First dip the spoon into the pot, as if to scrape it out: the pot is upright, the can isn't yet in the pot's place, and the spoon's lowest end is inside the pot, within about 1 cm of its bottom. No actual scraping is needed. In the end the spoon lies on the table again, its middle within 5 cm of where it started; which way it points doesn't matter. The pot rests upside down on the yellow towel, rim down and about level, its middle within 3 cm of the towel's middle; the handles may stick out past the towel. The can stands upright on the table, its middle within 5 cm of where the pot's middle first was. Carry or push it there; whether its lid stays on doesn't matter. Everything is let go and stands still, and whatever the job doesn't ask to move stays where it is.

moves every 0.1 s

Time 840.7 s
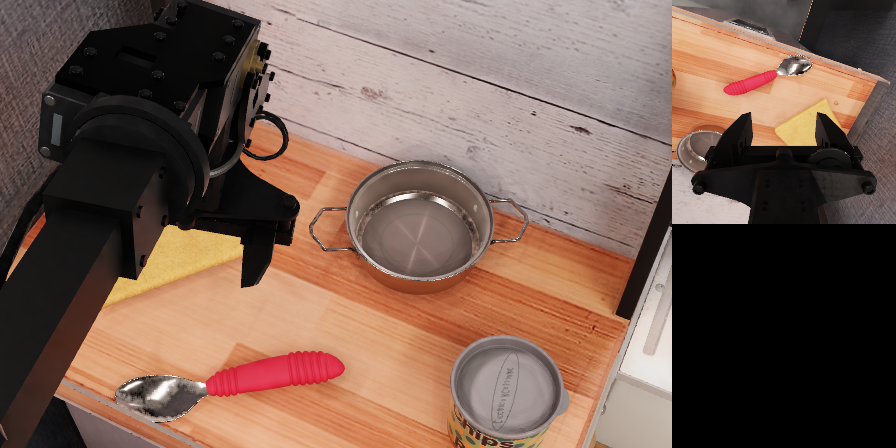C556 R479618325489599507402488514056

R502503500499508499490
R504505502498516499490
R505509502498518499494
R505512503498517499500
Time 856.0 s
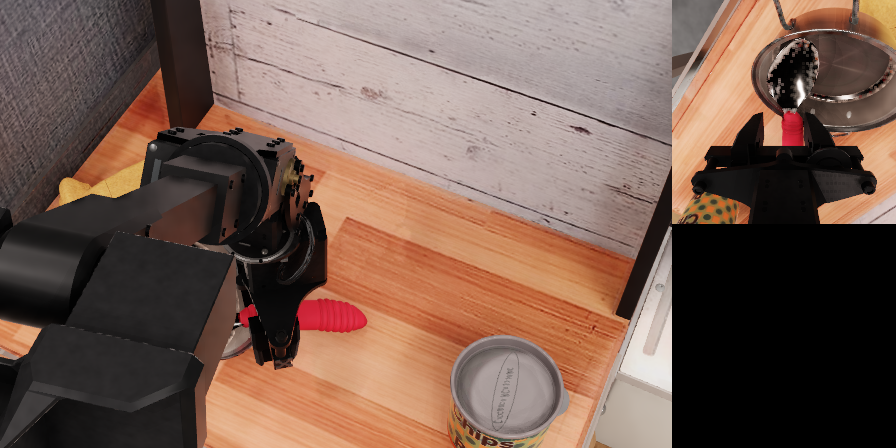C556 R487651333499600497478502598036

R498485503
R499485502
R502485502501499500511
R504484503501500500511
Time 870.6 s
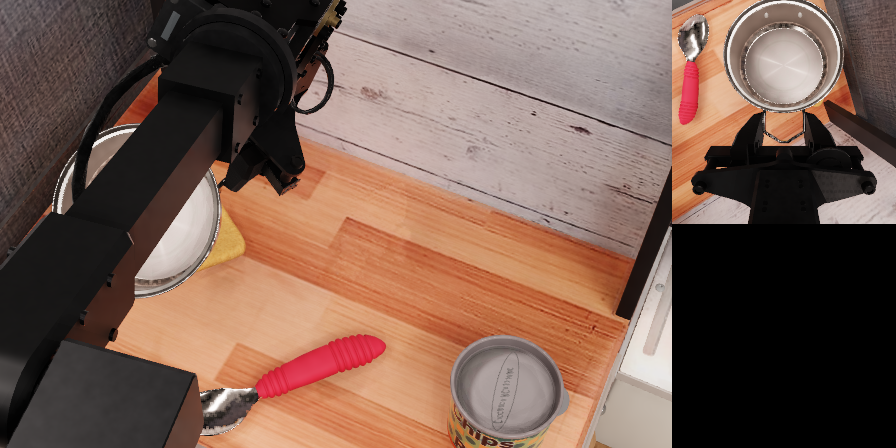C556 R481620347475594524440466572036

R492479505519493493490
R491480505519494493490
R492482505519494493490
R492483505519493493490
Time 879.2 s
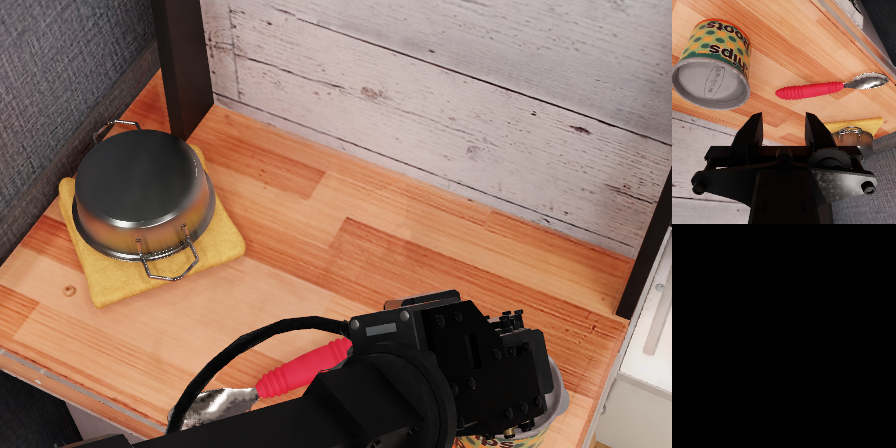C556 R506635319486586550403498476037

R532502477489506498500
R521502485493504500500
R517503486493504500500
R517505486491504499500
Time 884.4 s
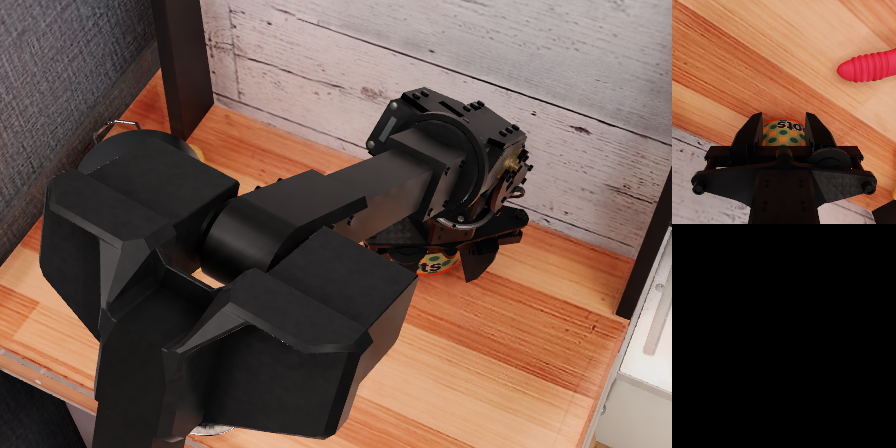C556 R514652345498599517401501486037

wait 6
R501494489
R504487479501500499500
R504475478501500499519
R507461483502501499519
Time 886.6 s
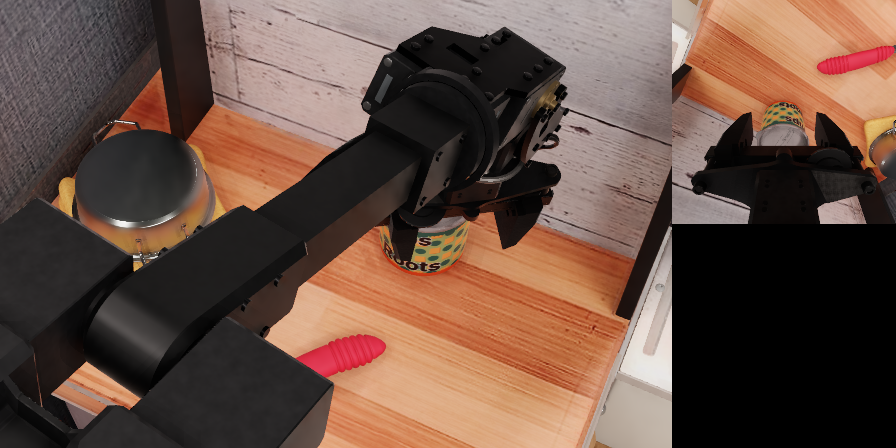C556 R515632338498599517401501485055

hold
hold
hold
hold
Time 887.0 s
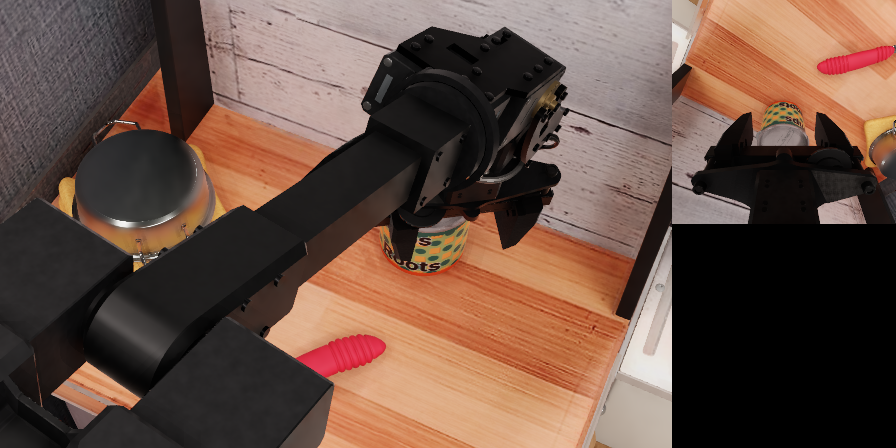C556 R515632338498599517401501485055

hold
hold
hold
hold
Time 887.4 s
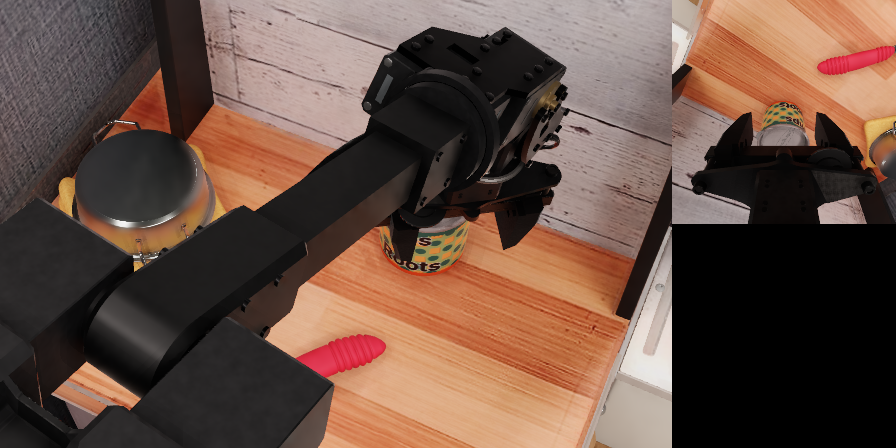C556 R515632338498599517401501485055

hold
hold
hold
hold
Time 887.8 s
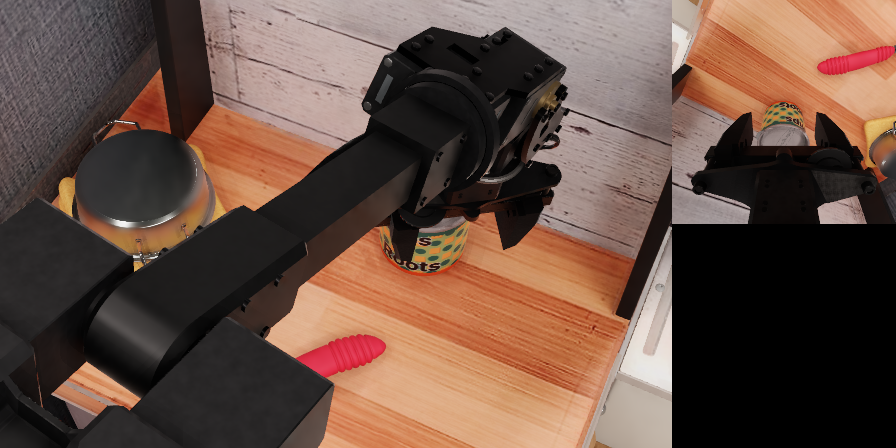C556 R515632338498599517401501485055

done
